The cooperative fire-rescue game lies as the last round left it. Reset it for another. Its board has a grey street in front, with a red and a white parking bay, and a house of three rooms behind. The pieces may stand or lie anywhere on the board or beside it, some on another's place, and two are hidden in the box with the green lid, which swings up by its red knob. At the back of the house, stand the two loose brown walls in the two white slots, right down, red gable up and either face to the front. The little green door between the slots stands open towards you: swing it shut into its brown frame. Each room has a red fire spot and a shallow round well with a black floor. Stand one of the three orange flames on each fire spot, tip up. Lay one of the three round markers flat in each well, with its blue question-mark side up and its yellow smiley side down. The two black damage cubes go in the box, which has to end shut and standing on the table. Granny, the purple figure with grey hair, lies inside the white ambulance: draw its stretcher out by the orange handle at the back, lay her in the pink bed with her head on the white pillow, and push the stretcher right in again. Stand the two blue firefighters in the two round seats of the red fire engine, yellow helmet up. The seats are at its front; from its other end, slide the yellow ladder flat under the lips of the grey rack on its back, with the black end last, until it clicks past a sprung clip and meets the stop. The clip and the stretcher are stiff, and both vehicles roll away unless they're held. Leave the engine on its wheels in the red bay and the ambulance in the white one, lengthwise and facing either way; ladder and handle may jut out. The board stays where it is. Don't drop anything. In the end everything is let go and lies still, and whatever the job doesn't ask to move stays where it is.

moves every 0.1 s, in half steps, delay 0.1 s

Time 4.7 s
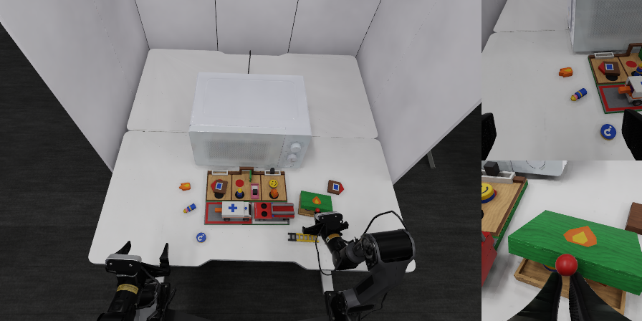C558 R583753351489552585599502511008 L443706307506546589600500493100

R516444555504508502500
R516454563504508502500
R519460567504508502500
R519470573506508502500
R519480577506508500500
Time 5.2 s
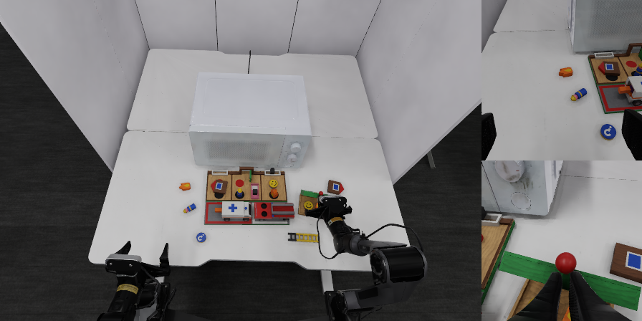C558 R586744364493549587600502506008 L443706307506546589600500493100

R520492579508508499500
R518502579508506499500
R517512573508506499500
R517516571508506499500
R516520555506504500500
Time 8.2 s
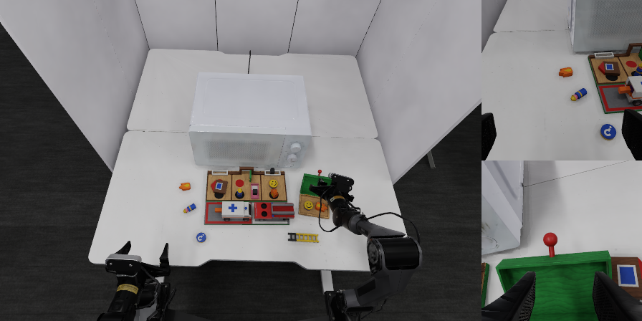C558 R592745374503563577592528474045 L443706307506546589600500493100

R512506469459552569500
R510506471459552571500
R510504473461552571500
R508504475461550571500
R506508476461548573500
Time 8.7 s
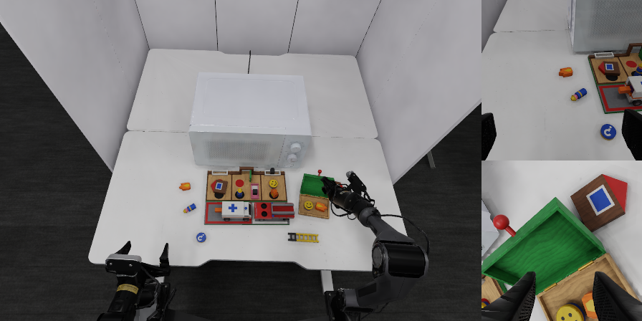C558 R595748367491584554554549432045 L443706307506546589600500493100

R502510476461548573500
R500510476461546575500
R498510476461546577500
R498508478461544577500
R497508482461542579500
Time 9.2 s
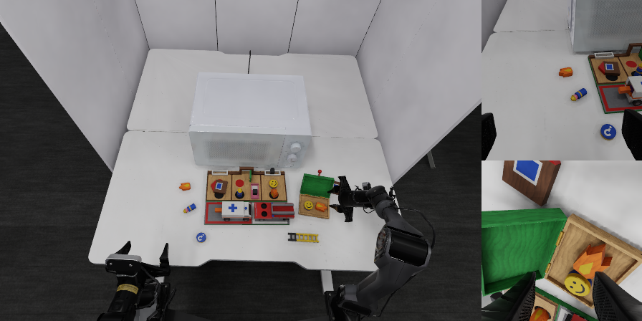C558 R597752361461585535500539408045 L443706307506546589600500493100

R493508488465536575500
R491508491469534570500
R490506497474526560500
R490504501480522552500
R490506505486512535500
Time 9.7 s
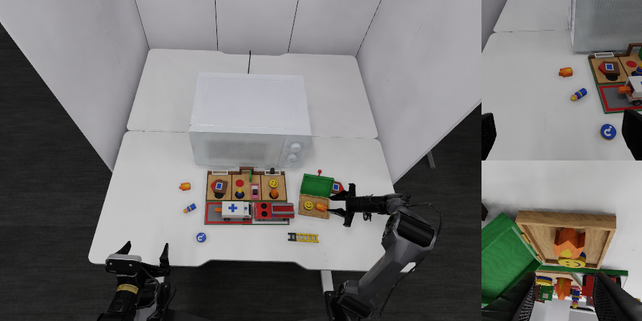C558 R596756358431567529468507406045 L443706307506546589600500493100

R488508507490506525500
R493502509497504512500
R497496508500502506500
R499492508
R498492506
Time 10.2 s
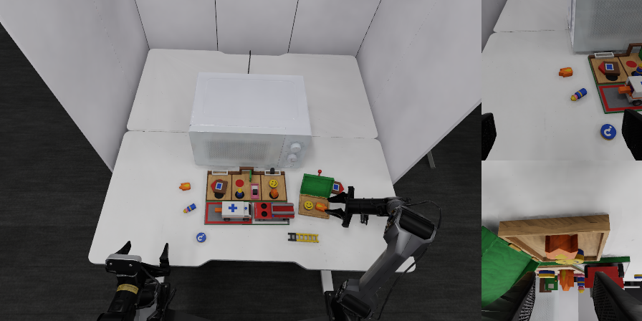C558 R594758358426561527465499406045 L443706307506546589600500493100

R498494506
R498494506
R498494506
R500496504
R500496502
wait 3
R494510502
R490522505502496500500
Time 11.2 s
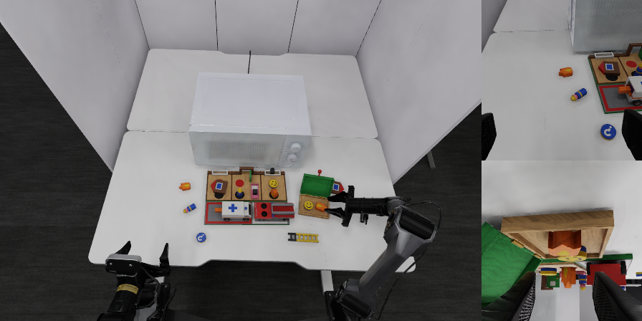C558 R594757359426560528464500407045 L443706307506546589600500493100

R482536507
R476546508
R481544509
R482538507
R490528501
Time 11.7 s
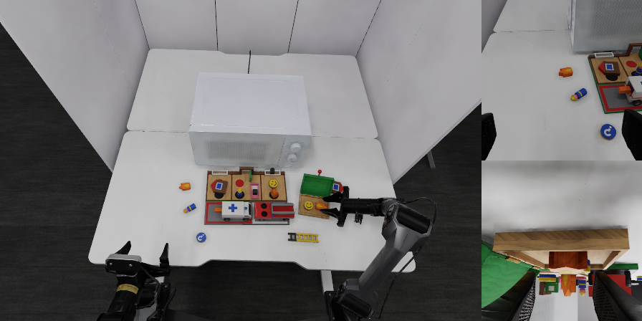C558 R591763361424559528466501406045 L443706307506546589600500493100

R494520498
R496514494
R498514494
R498514494
R498512494
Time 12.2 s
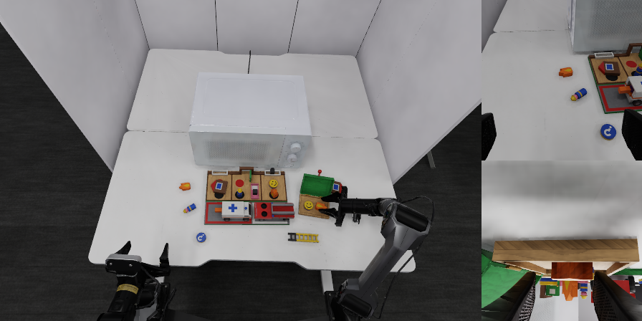C558 R590764361425559528466501406045 L443706307506546589600500493100

R496510494
R498506496
R500504498
hold
hold
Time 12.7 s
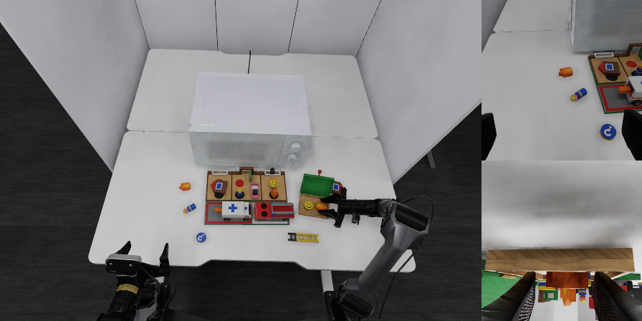C558 R590765360425560528466500406045 L443706307506546589600500493100

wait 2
R500500500500500500470
R500500500500500500470
R500500500500500500484
R500500500500500500489
R500500500500500500489
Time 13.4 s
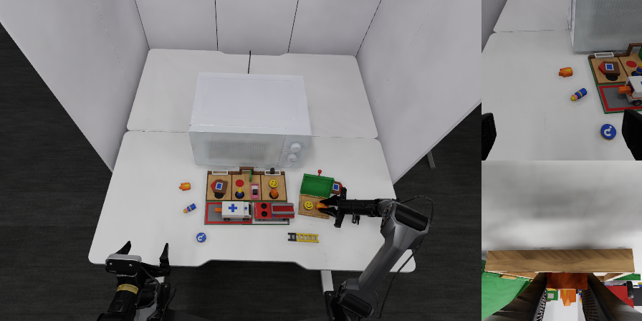C558 R590765360425560528466501406028 L443706307506546589600500493100

R500500500500500500489
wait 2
R500482500
R498464500
R482430503507490487490
R464404506514478477490
R427406515526460464490
R403418525533450452490
R392448536540446443490
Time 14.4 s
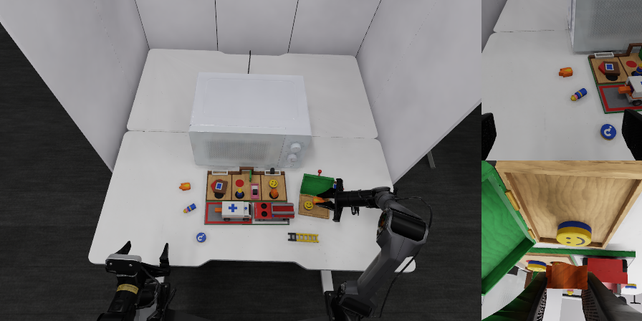C558 R579751362432570521486516402028 L443706307506546589600500493100

R393470544546446439490
R397484547548446439490
R401486549550446438490
R403484551550446440490
R403482553552446440490
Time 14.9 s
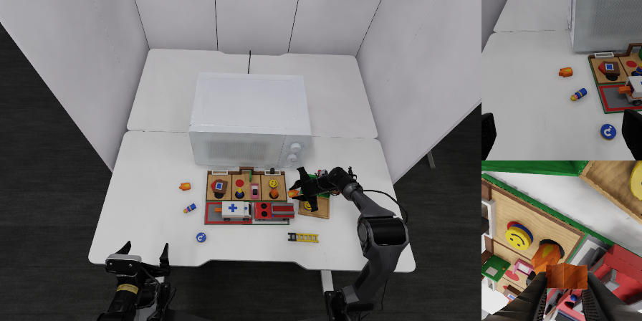C558 R555749368457588520539538416028 L443706307506546589600500493100

R403482553552446440490
R401484553550446440490
R397484553550446440490
R392482556550446442490
R386482556550446444490
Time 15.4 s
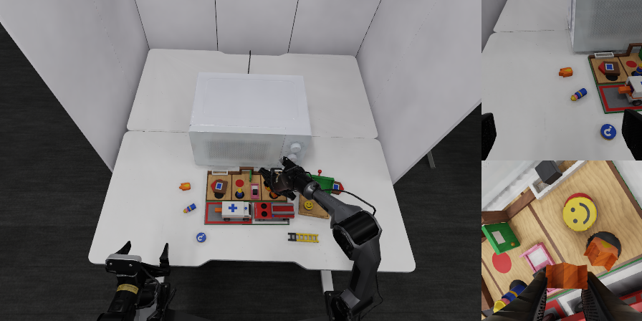C558 R533749376484592536583532455028 L443706307506546589600500493100

R383486552548446445490
R393502548543452449490
R405516543539460455490
R436530535530472466490
R460540527522480474490
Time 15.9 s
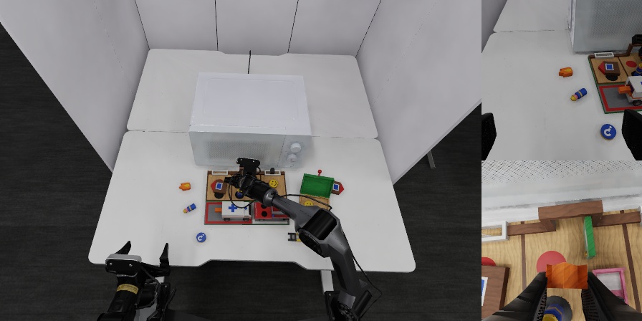C558 R511755383498583556600507494028 L443706307506546589600500493100

R483532521515490487490
R491522519510496495490
R491502517508498503490
R491490513506498504490
R493490511506498504490
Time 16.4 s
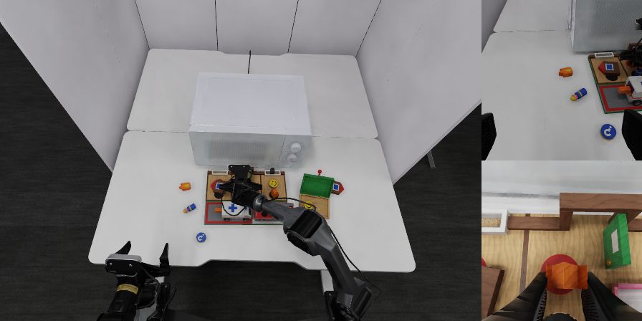C558 R510762385501580559600500498028 L443706307506546589600500493100

R495490510
R495490510
R495490508
R497490508
R496490506
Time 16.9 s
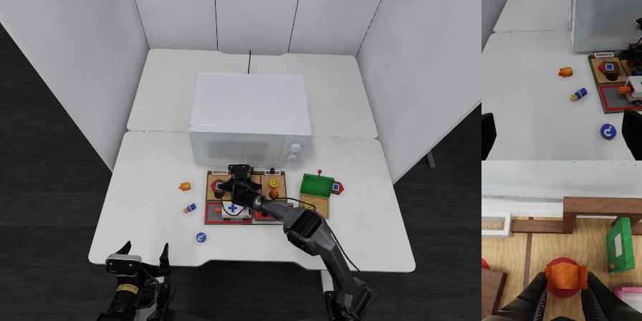C558 R510762385500580560600500499028 L443706307506546589600500493100

R498492504
R498494504
R498494504
R498494502
R500494502
R500496502
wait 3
R498506500
R498514500
R498514500
R500514498
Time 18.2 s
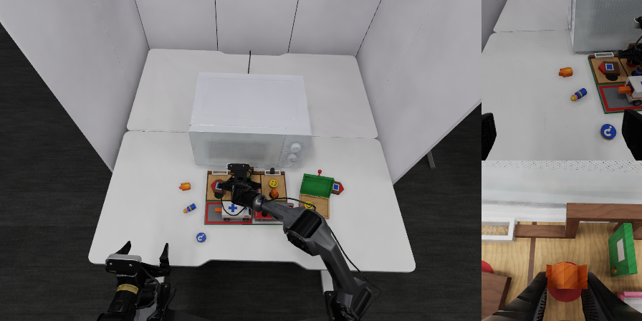C558 R509761386499579562600502499028 L443706307506546589600500493100

R502514498
R502512498
R502512496
R502512496
R502510498
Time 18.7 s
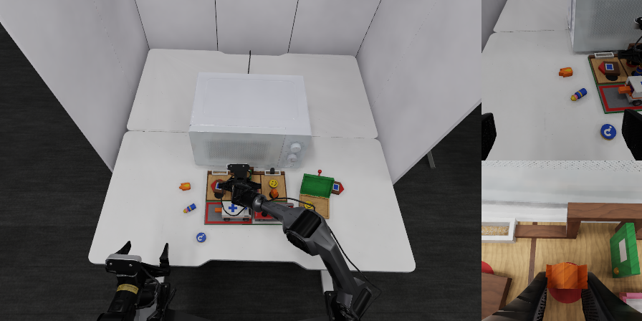C558 R509762386499579562600502499028 L443706307506546589600500493100

R502508498
R502506498
R502506498
R502506498
R500506498
R502506498
R502506498
R500506498
R500504498
R500504498
R502504498
hold
R500504498
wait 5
R502504498500500498515
R500502498500500498515
R500500500500500500510
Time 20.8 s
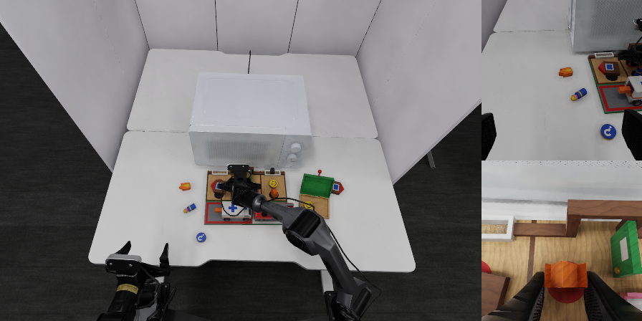C558 R509764386500579561600500499040 L443706307506546589600500493100

R498486502
R498480504
R496480502
R496482502
R498488502
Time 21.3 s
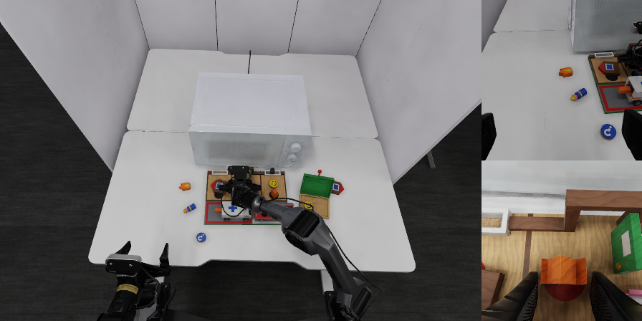C558 R509764386500579561600501499041 L443706307506546589600500493100

R500482496
R499472490502498502500
R502448478500496502500
R506430468496496502500
R526430464484500499500
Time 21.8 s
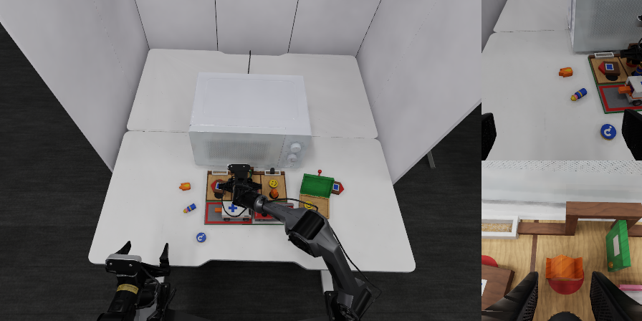C558 R509755383497579562600504501041 L443706307506546589600500493100

R544442465472502498500
R567472461458504495500
R582492464452504495500
R572512471454504497500
R557522478458502499500
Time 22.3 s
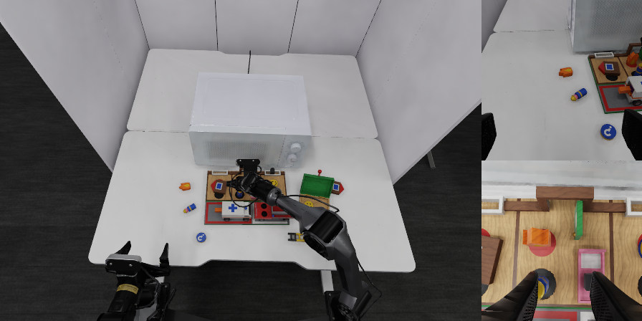C558 R521748375500592540600501498041 L443706307506546589600500493100

R535526488470502500500
R518528495480500499500
R508524497490500499500
R504518500494500498500
R502510502
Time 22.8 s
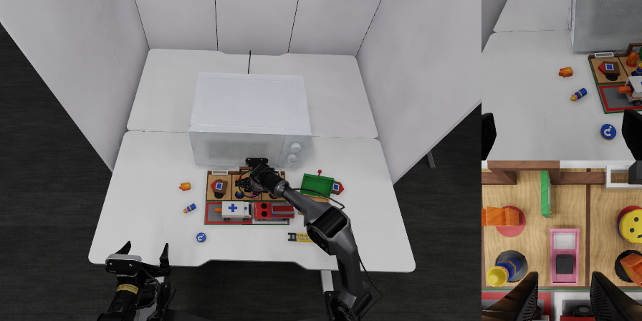C558 R525752374500596528600501497041 L443706307506546589600500493100

R502508502
R502508500
R502508502
R502506502
R502504500
hold
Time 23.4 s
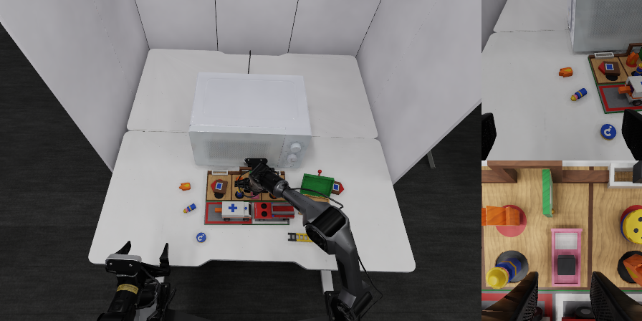C558 R525753374500596527600501497041 L443706307506546589600500493100

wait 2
R500514502500498500494
R502528504498498498494
R502546506
R501556510
R497548510
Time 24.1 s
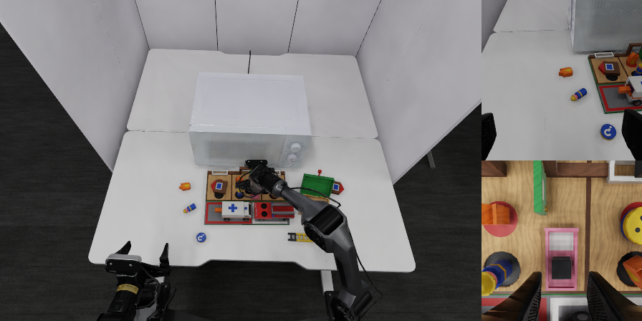C558 R525758374501597525600499497036 L443706307506546589600500493100

R497542508
R498526506
R498514504
R500506504
R500504502
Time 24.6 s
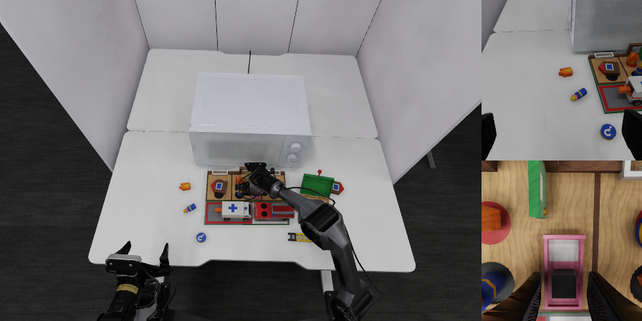C558 R525763375501597525600500498036 L443706307506546589600500493100

R500504502
R500504502
hold
hold
hold
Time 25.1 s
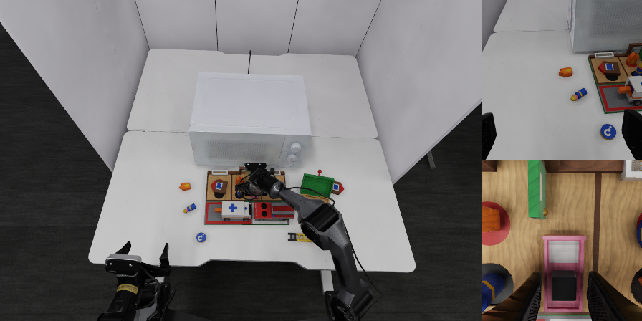C558 R525764375501597525600500498036 L443706307506546589600500493100

hold
hold
R500498500500500500472
R500498500500500500472
R500500500500500500485
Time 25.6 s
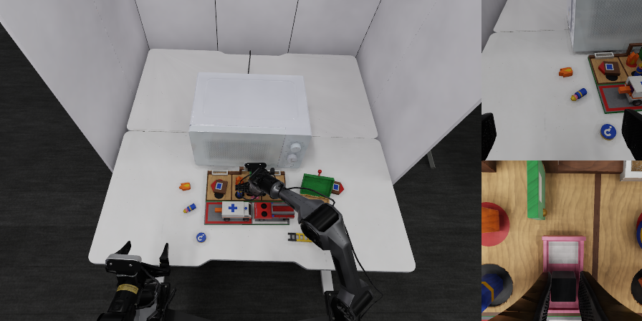C558 R525764375501597526600500498018 L443706307506546589600500493100

R500498500500500500491
R500498500500500500491
R500500500500500500491
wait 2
R500480500
R500462498
R520436493
R539412491
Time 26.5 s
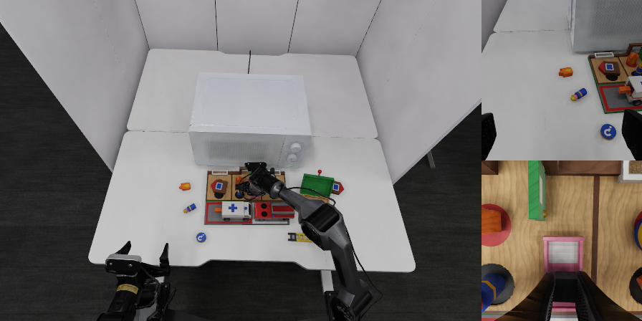C558 R526760375501597526600500498017 L443706307506546589600500493100

R581424478500504500490
R618452466498508500490
R645482456496510498490
R650496460498510500490
R648498464500510502490
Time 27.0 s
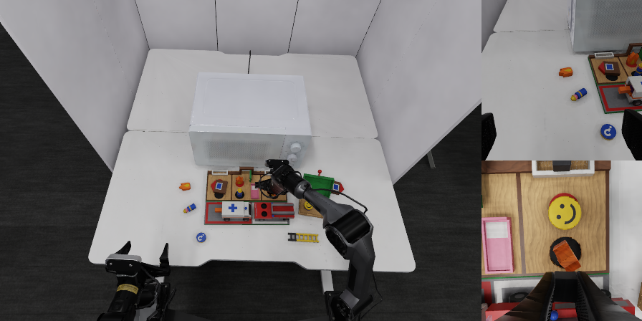C558 R550750368504597525600498492017 L443706307506546589600500493100

R646498464502510504490
R644500464502510504490
R640502466502508504490
R620520472502506502490
R601538477502504502490
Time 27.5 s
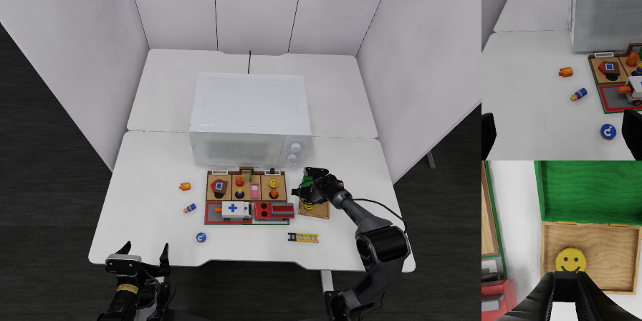C558 R582751360505597524599499483017 L443706307506546589600500493100

R565556485
R538564495504502502490
R514558501
R504550504
R502530504
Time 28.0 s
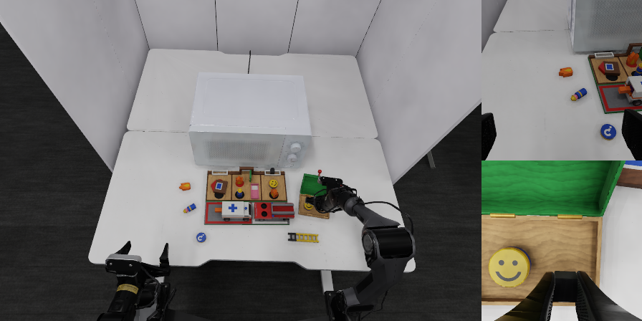C558 R591762358505597525598500482017 L443706307506546589600500493100

R500514502
R500506502
R500506500
R500506500
R500506500
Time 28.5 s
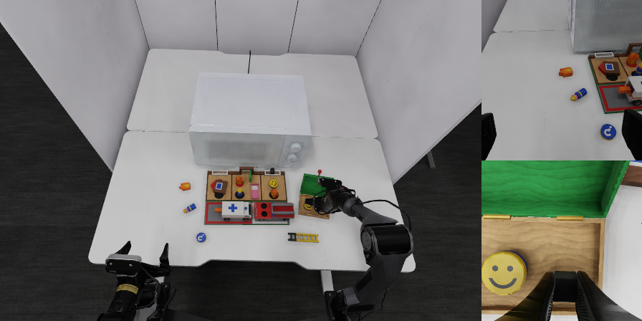C558 R591763358504596526598500482017 L443706307506546589600500493100

R500504500
hold
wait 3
R500506500
R500512500
R500516500
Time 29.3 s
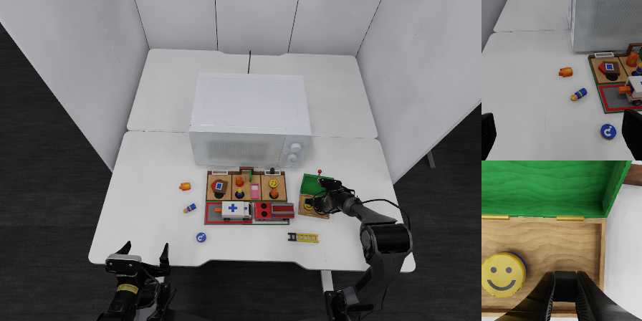C558 R591765358504597526598500482017 L443706307506546589600500493100

R500516500
R500510500
R500504500
hold
hold
